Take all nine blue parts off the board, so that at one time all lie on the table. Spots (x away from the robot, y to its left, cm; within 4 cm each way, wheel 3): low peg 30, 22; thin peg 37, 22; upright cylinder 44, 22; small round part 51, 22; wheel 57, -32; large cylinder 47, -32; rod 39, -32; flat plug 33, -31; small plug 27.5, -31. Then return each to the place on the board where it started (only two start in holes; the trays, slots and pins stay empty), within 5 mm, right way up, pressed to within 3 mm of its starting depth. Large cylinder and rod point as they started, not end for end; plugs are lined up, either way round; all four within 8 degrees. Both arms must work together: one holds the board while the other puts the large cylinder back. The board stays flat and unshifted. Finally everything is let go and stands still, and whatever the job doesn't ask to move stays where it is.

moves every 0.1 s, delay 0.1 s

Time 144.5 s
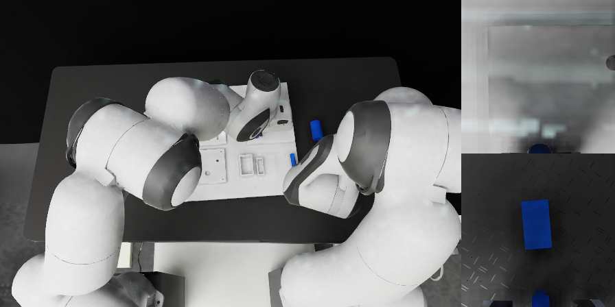C569 R565762323500600500600500507032e560609294 L515758363499600496600501508015e460628299

L498501498
L499501498
L499501498
L499501498
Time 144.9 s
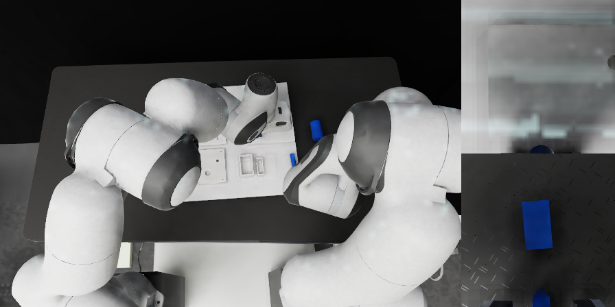C569 R565762323500600500600500507032e560609294 L515758363501600498600499508015e460627299

L499501498
L499501498
L499501498
L499501498
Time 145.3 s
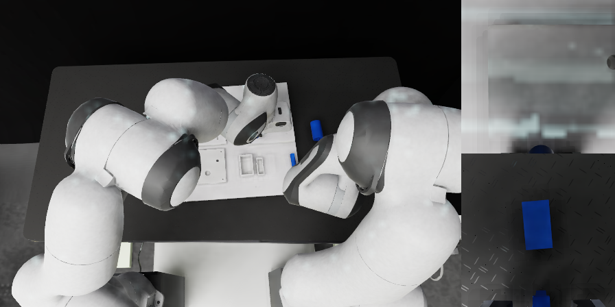C569 R565762323500600500600500507032e560609294 L515758363501600499600499507015e460627299

L499501498
L499501498
L499501498
L499501498
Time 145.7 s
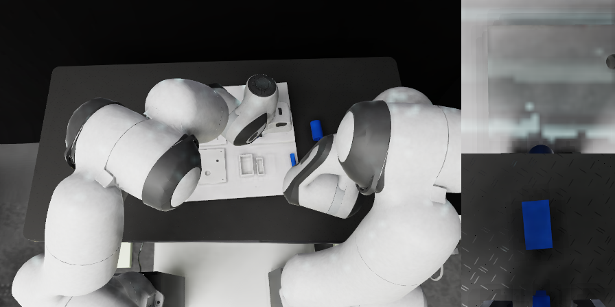C569 R565762323500600500600500507032e560609294 L515758363501600500600499507015e460627299

L499501498
L499501498
R499500499500499500468 L499501498500500501518
R499500499500499500468 L499501498500500501518
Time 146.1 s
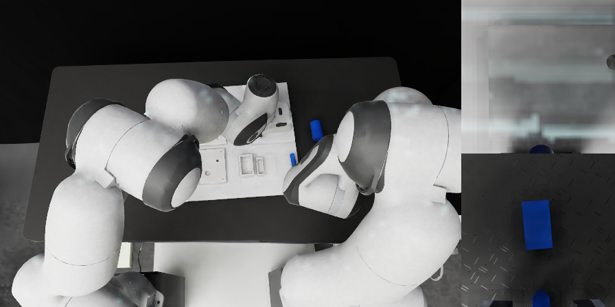C569 R565762323500600500600500507016e560609294 L515758363500600500600500507015e460627298

R499500499500499500483 L499501498500500501518
R500500499500500500492 L501499502
R499500499500500500492 L503497506
R499500499500500500492 L503496508
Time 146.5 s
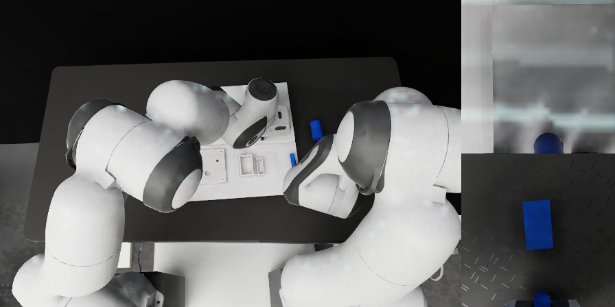C569 R565762323500600500600500507008e560609294 L514759361499600499600501507034e461627298

L503497507
R500493499 L503493505
R500487499 L503489504
R498473501 L503478503
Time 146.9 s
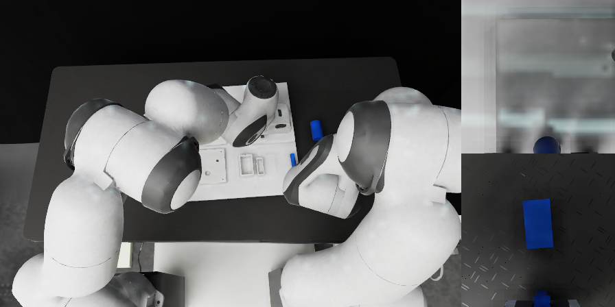C569 R565762323500600500600500507008e559609293 L514757362499600500600500508034e460626297

R497459502 L502468501
R484446511 L485465495
R471437519 L469466488
R451443529 L448476480
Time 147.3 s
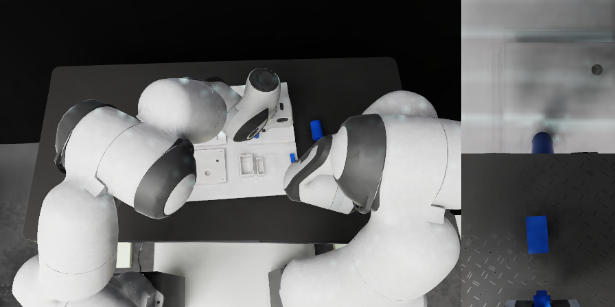C569 R564755325501600499600499508008e556604285 L514749363499600502600501508034e458622294

R440452534 L432485474497500499500
R437469539500500501492 L425492472497501499500
R439482544 L424496471498502497500
R440492549 L427498471498502497500
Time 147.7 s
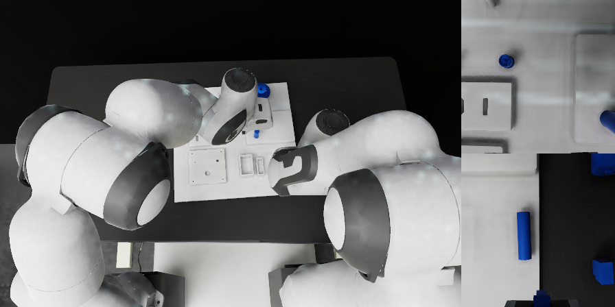C569 R546742334499600502600501508008e550599270 L496745358497600501600503509034e450614288

R440498551497500499492 L429498471499502497500
R439504554497500499492 L431497472499501497500
R439507555496501498492 L431496473499501496500
R439509556496501498492 L431496473500501496500
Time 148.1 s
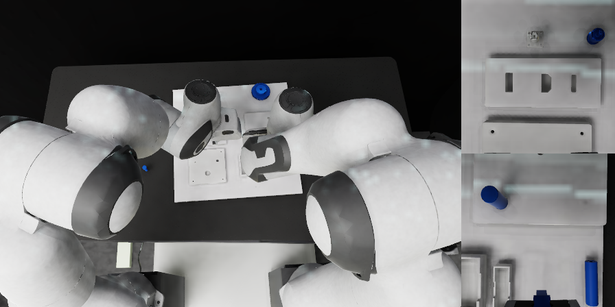C569 R523739348498600503599502510008e544601276 L473745349497600499600503509034e441607282

R439508557496501498492 L430496474500501497500
R439507558497501498492 L430497474500501497500
R440506558497501497492 L431497475500501497500
R440505558498501497492 L435499477501501497500
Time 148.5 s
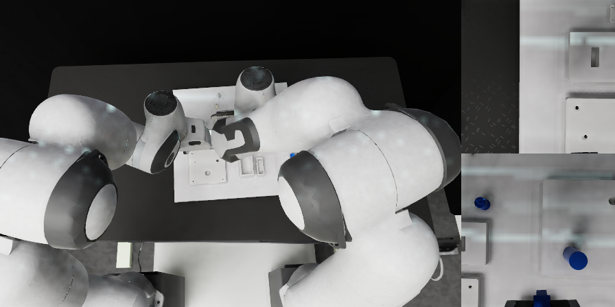C569 R505740359497600501599503510008e537606285 L454745343498600499600502509034e435604277

R440505559498501497492 L438500479501501497500
R441507559498501496492 L448503482
R442509560499500496492 L456506485
R446517558499500496492 L470508490
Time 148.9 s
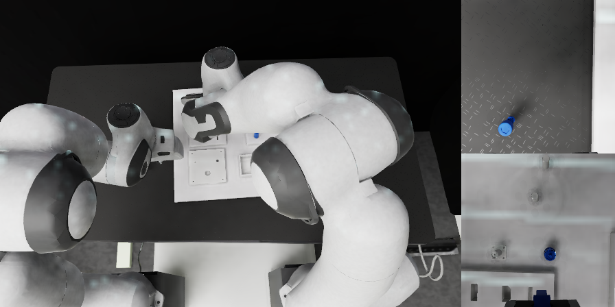C569 R482741373496600500599503511008e528615296 L434747335499600498600501509034e429602274

R450524555499501496492 L481509494
R465532545499501496492 L491507497
R477537537499501496492 L496505500
R491533527500501495492 L498505501
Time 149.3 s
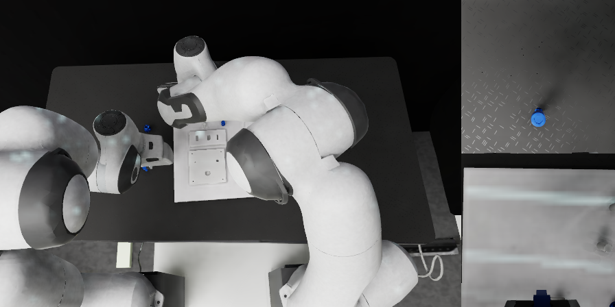C569 R467749383496600499599504512008e520626304 L431748333499600499600501509034e428602274

R500525520500501495492 L498504502
R504511516501501496492 L498504502
R505500515501501496492 L498504502
R505494514502501497492 L498505501
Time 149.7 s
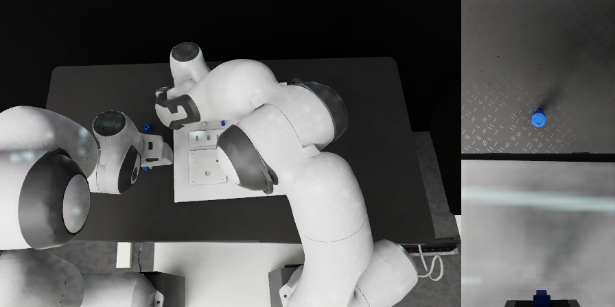C569 R466757385497600498599503512008e517633308 L430748333500600499600501509034e428602274

R505492514502501497492 L499505500
R506493512502501496492 L499505500
R506494512502501496492 L500504500
R507495510501501497492 L501502501
